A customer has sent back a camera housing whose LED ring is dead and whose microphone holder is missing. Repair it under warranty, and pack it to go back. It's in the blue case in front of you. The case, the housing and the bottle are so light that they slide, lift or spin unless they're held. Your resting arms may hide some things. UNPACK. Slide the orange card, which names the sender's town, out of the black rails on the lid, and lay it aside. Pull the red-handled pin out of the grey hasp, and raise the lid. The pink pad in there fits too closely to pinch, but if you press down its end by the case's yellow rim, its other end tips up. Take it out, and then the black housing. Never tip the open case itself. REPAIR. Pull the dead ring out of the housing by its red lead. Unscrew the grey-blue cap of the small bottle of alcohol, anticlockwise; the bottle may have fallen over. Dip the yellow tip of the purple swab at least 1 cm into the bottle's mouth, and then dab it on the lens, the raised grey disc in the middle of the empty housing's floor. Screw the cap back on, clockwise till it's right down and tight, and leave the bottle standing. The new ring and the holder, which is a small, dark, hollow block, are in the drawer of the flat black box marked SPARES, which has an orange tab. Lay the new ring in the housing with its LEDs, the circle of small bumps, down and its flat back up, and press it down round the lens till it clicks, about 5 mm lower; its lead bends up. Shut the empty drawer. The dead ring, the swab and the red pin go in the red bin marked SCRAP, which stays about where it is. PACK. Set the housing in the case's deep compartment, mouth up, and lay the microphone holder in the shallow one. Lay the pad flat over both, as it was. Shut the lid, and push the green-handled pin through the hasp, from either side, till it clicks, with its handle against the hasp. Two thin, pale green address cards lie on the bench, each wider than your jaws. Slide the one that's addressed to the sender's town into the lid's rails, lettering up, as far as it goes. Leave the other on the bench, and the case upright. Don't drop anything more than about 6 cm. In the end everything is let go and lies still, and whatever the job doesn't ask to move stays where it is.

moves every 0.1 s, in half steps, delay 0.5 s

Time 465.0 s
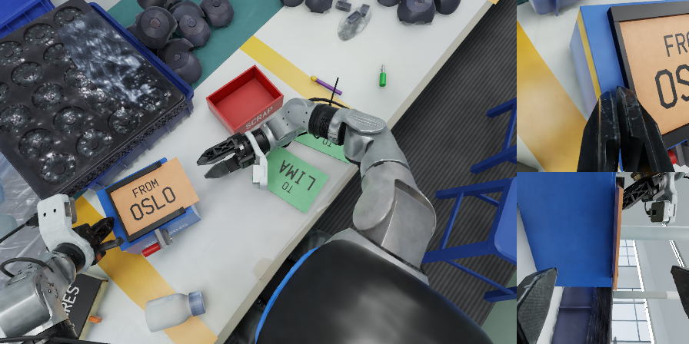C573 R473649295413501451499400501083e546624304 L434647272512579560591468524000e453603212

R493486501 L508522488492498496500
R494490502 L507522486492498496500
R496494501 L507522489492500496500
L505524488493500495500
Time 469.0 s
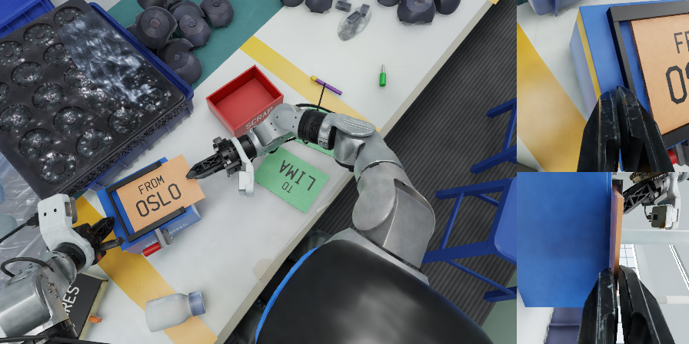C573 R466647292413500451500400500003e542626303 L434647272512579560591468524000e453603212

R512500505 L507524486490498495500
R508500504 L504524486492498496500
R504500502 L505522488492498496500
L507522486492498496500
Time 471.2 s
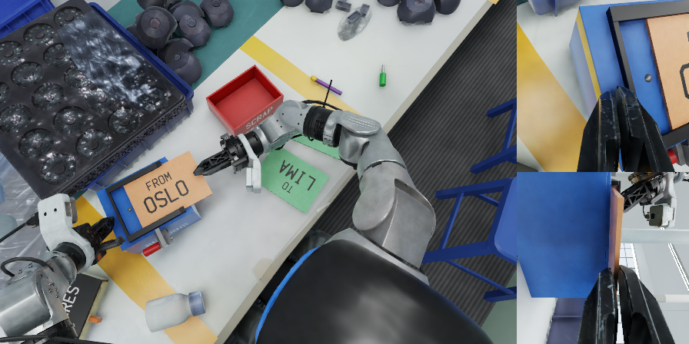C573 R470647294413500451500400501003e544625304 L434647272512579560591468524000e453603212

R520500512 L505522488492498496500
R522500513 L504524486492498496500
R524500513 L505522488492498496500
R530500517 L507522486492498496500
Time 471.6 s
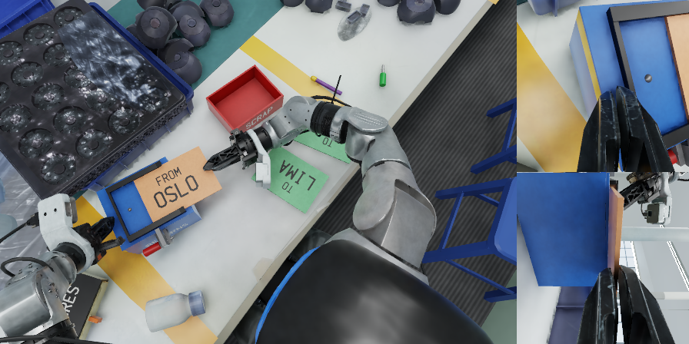C573 R475647296413500451500400500003e547623304 L434647272512579560591468524000e453603212

R529502515 L507524486492498496500
R526502515 L505522488492498496500
R524502513 L504522486493498495500
R522500513 L504524486493498495500
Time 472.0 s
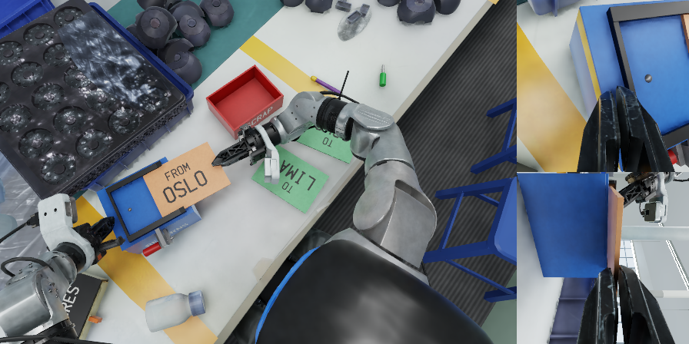C573 R479647299413500451500400500003e549622305 L434647272512579560591468524000e453603212

R516500510 L505522488492500496500
R514498507 L505524485492498496500
R515496508 L505524485492498496500
R513494510 L505522488492498496500
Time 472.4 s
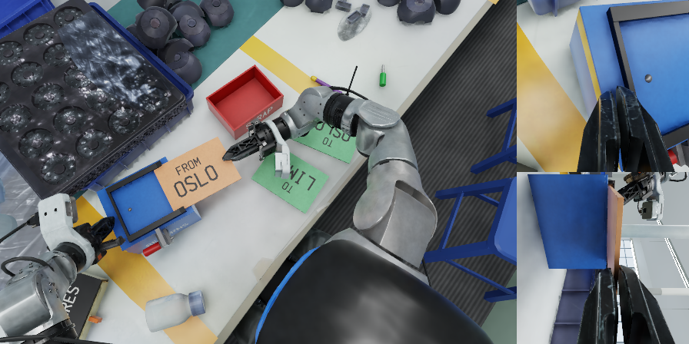C573 R484647301413499451500400500003e550620305 L434647273512579560592468524000e453603212

R512494508 L504524486492498496500
R511494507 L504522486492498496500
R511500507 L505522488492498496500
R511502507 L504522486492498496500
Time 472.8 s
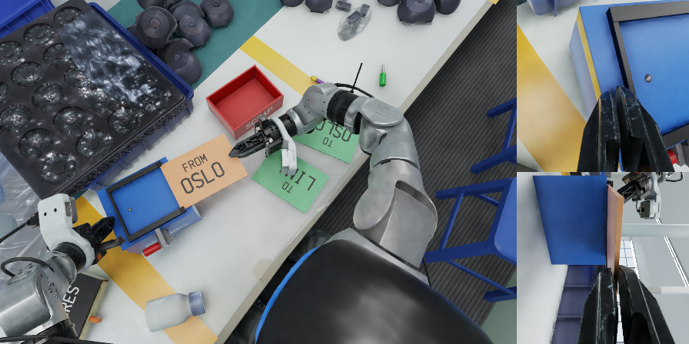C573 R487647303413499451500400501003e551619306 L434647273512579560591468524000e453603212

R511502507 L504522486492498496500
R511502507 L507524486492498496500
R511504507 L507522486492498496500
R511504507 L504522486492498496500
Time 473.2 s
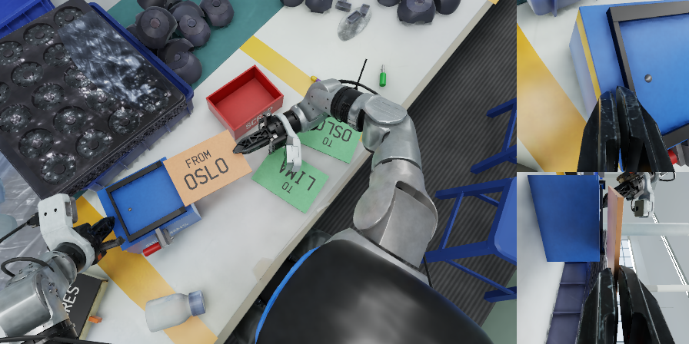C573 R488645304413498451502400502003e552618306 L434647273512579560591468524000e453603212

R511502507 L504524486492498496500
R511502507 L504524486492498496500
R511504507 L507522486492498496500
R511504507 L505522488492498496500
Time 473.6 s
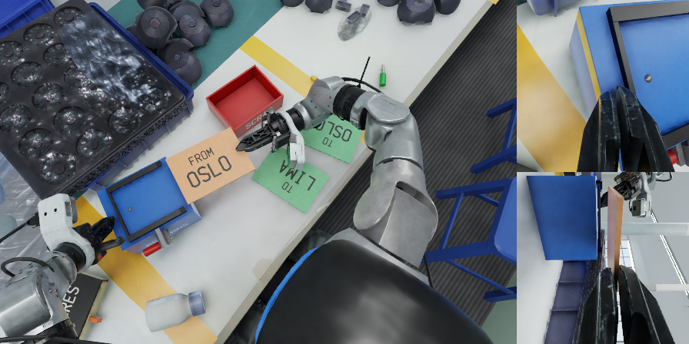C573 R490644305413498451502400502003e553617306 L434647273512579560592468524000e453603212

R511504507 L504522486492498496500
R510506505 L504524486492498496500
R507508505 L507524486492498496500
R504508505 L504522486492498496500
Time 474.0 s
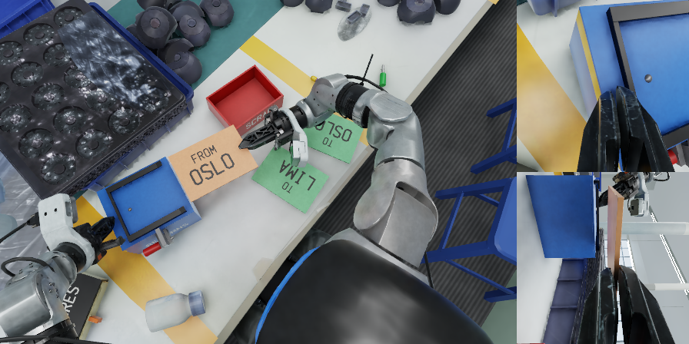C573 R491643306413497451502400502003e554616307 L434647273512579560592468524000e453603212

R503508503 L504522486493498495500
R503508503 L504524486490498495500
R503508503 L507522486492498496500
R503506503 L505524485492498496500
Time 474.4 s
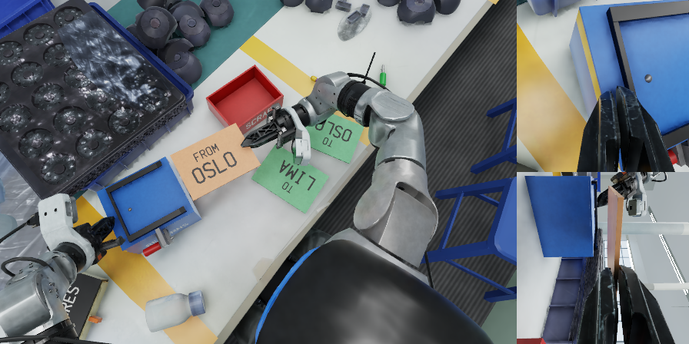C573 R492642306413497450502400502003e554616307 L434647273512579560592468524000e453603212

R503506503 L505522488492498496500
R501504502 L504522486492498496500
L504524486492498496500
L507522486492500496500
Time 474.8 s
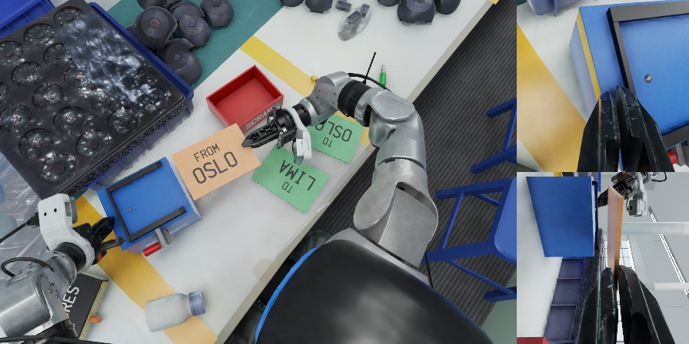C573 R493642306413498450502400502003e554616307 L434647273512579560591467524000e453603212

L504522486492498496500
L504524486492498496500
R501502502500516497498 L504522486492498496500
R505504503500532494498 L505522488492498496500
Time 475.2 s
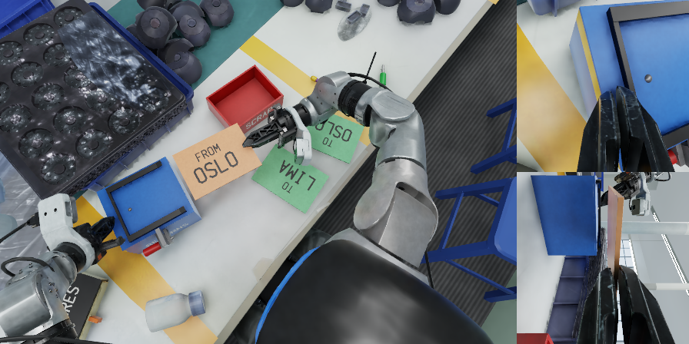C573 R493643306413499451501400501003e556616306 L434647273512579560591468524000e453603212

R501492507500542500498 L507524486492498496500
R491478511502542506498 L505522485492498496500
R488480510502544506498 L504522486492498496500
R488484510504544505498 L504524486492498496500
R485488507503544503498 L504524486492498496500
R484492506503544503498 L507522486492498496500
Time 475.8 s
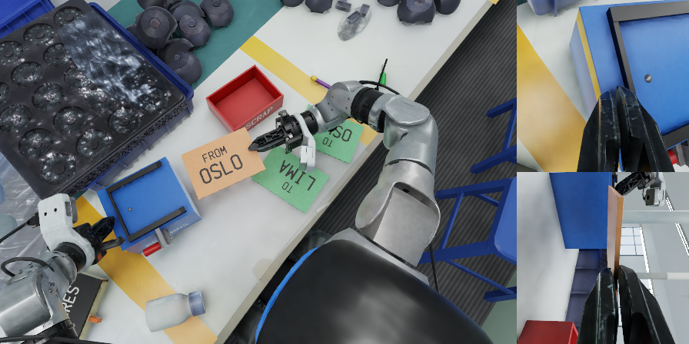C573 R496647306407506464493400501003e563616303 L434647273512579560591468524000e453603212

R479498500503544500498 L504522486492498496500
R475502498504544499498 L504522486492498496500
R480498498504530502498 L504524486492498496500
R482504494504526499498 L507522486492498496500
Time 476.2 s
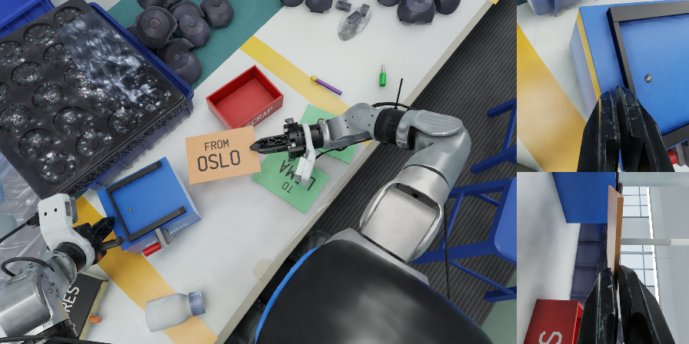C573 R496648307401508490492400501003e572616297 L434647273512579560591468524000e453603212

R484514487502528496498 L504522486492498496500
R484512485502524499498 L504524486492498496500
R484510485503526497498 L504524486493498495500
R481514484502530496498 L505522488492498496500
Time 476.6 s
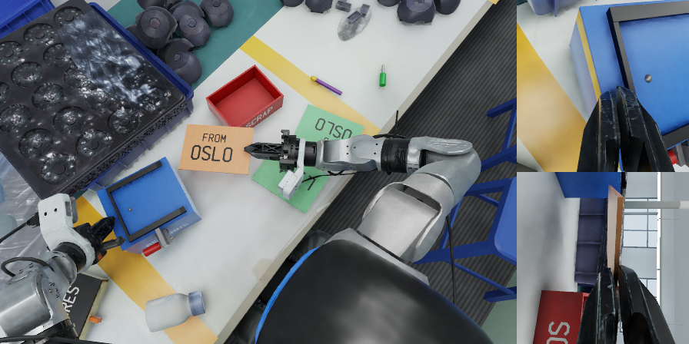C573 R492649308402508516492400503003e576621290 L434647273512579560591468524000e453603212

R483506483502526499498 L507522486492500496500
R487510490498512486498 L505524485490498495500
R489516493492502475498 L504524486492498496500
R488518492487498469498 L504524486492498496500
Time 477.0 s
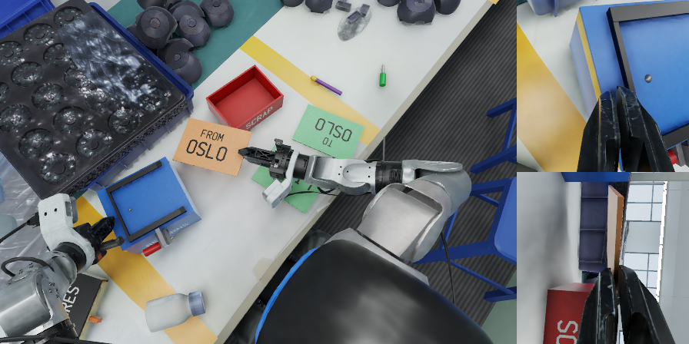C573 R490652307406511532490401504003e575628283 L434647273512579560591468524000e453603212

R489520493484498469498 L505522488492500496500
R492510491489498481540 L504522486492498496500
R495502491494498492540 L505524485492498496500
R498496491497500500540 L507522486492498496500
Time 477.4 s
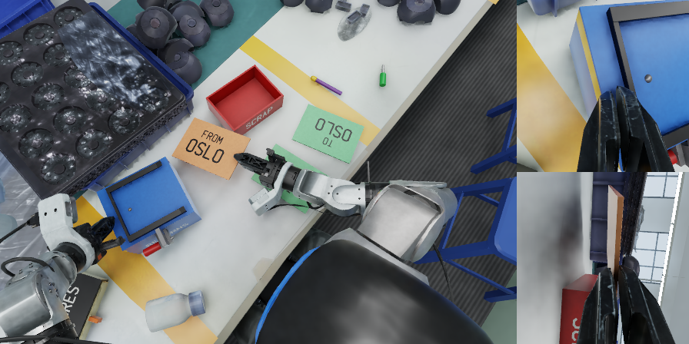C573 R487655306411518543484402507003e572633279 L434647273512579560591468524000e453603212

R497494490497498503528 L505522488492498496500
R495492491498498504515 L504524486492498496500
R494492490498498504506 L504524486492498496500
R496492493 L507522486492498496500
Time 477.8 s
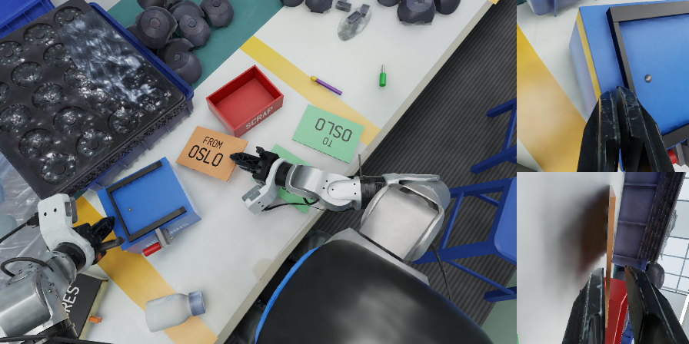C573 R486659307416535541467407514023e570633282 L434647273512579560591467524000e453603212

R498494494 L507522486492498496500
R500498497 L504522486492498496500
R510498494 L504524486492498496500
R521494490 L504524486492498496500
